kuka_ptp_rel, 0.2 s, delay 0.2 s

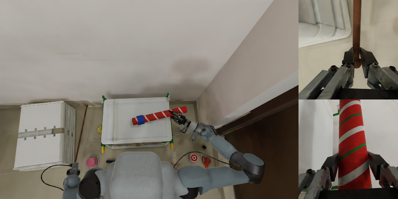R joints -24 13 -57 96 -37 30 47, 424 -187 415, 52 85 0, 15 -9 98, 50. L joints 122 -70 -57 -100 -3 29 8, 52 562 87, 28 36 -89, -5 -92 -38, 12. Camera 65 -25 1568, 37 -1 -93, 0 -100 2

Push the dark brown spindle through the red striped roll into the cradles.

R: PTP_REL {A1 0.48, A2 -2.07, A3 0.32, A4 -1.19, A5 -1.18, A6 0.82, A7 0.22}
R: GRIP(8.7)
L: PTP_REL {A1 4.39, A2 -2.13, A3 -1.53, A4 -3.27, A5 1.35, A6 -5.65, A7 -1.77}
L: GRIP(0.0)
